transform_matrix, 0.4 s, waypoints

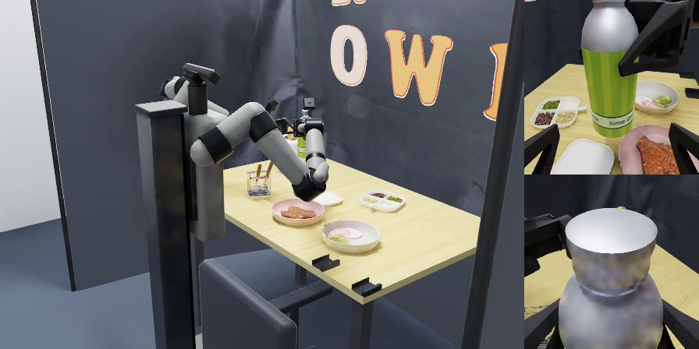R 528 77 312, 48 84 -26, 86 -50 0, 61. L 499 154 278, 25 -96 -11, -97 -25 0, 89. Base. Camera -733 -1448 843, 54 77 -34, 82 -57 0
right matrix: 0.134 0.865 0.484 0.528 0.225 -0.502 0.835 0.077 0.965 -0.004 -0.262 0.312; gripper: 0.061
left matrix: 0.024 -0.967 0.253 0.499 -0.109 -0.254 -0.961 0.154 0.994 -0.005 -0.111 0.278; gripper: 0.089
base: 0.000 0.000 0.000

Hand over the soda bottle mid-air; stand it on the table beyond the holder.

right gripper: 0.020
left matrix: 0.025 -0.964 0.266 0.525 -0.093 -0.267 -0.959 0.075 0.995 -0.001 -0.096 0.270; gripper: 0.090
base: 0.000 0.000 0.001
